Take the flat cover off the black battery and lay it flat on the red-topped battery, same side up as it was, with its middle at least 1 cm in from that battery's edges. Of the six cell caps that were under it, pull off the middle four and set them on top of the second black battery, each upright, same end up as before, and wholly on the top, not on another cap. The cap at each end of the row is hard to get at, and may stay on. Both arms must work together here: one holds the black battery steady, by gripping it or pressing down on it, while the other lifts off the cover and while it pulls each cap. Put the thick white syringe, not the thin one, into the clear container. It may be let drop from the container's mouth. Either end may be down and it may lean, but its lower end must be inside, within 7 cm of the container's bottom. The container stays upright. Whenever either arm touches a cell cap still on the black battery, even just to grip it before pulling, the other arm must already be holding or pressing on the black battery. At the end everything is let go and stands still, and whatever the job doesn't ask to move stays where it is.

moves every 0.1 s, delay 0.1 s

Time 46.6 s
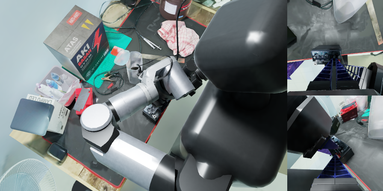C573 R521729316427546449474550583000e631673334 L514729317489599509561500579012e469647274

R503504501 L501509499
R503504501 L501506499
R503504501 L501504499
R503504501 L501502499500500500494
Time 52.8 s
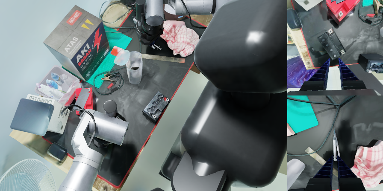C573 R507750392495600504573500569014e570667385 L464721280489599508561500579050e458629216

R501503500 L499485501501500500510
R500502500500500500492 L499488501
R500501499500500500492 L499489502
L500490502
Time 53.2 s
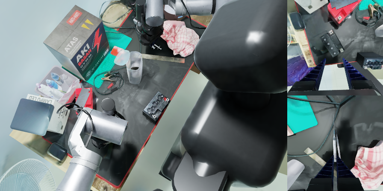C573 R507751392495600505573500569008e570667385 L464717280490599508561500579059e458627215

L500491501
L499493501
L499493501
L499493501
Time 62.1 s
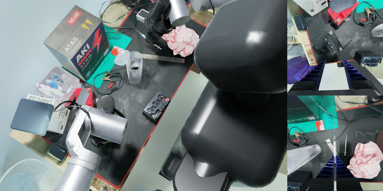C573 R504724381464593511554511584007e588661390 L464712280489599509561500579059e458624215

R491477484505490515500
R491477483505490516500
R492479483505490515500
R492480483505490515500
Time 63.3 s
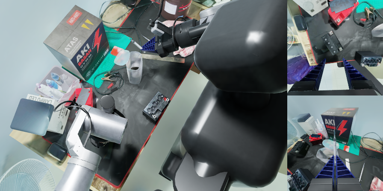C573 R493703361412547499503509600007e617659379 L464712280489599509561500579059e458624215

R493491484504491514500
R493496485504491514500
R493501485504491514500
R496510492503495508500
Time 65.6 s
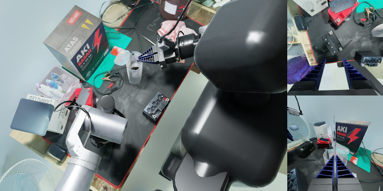C573 R489708353404524486486500599007e620667370 L464712280489599509561500579059e458624215

R500500500500500500528
R500500500500500500517
hold
hold
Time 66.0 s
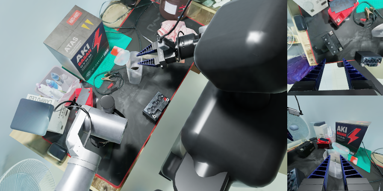C573 R489708353404524486486500599034e620667370 L464712280489599509561500579059e458624215

hold
hold
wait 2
R505491500
R510482501
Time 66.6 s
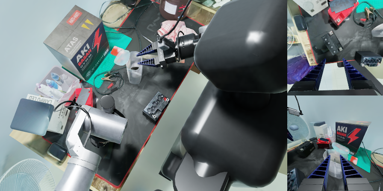C573 R490707353404524486486500599034e621666370 L464712280489599509561500579059e458624215

R515476502
R518474503
R519475502
R518477502
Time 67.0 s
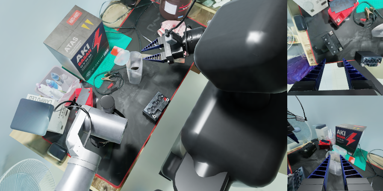C573 R497697354404524486486499599034e627657371 L464712280489599509561500579059e458624215

R510487501
R503496500
hold
hold
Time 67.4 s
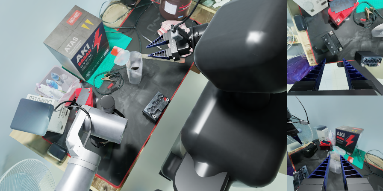C573 R499694354404524486486499599034e630653371 L464712280489599509561500579059e458624215

hold
hold
hold
hold
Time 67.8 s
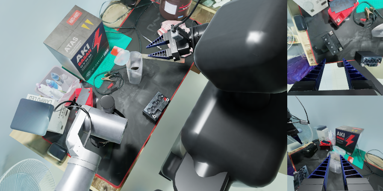C573 R499693354404524486486500599034e630652371 L464712280489599509561500579059e458624215

hold
hold
hold
hold
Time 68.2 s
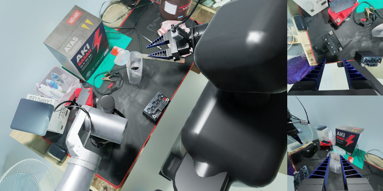C573 R499693354404524486486500599034e630652371 L464712280489599509561500579059e458624215

hold
hold
hold
hold
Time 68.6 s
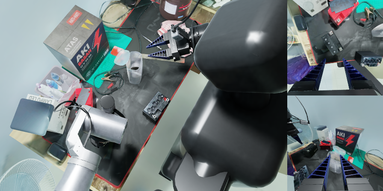C573 R499693354404524486486500599034e630652371 L464712280489599509561500579059e458624215

done
